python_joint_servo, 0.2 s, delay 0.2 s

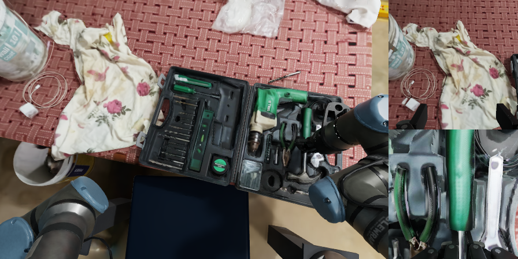R joints -57 -92 -135 -47 94 36, 370 -322 48, -7 0 -100, -5 -100 0, 10. L joints -45 -55 -110 -85 73 41, 376 496 428, 46 2 -89, 2 -100 -1, 88. Camera 221 -15 737, 23 10 -97, 16 -98 -6
right.servo_j([-1.001, -1.606, -2.354, -0.827, 1.637, 0.621])
right.gripper.move(0.010)
left.servo_j([-0.780, -0.959, -1.919, -1.479, 1.270, 0.718])
left.gripper.move(0.088)

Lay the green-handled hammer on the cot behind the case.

right.servo_j([-1.020, -1.492, -2.219, -1.053, 1.606, 0.591])
right.gripper.move(0.000)
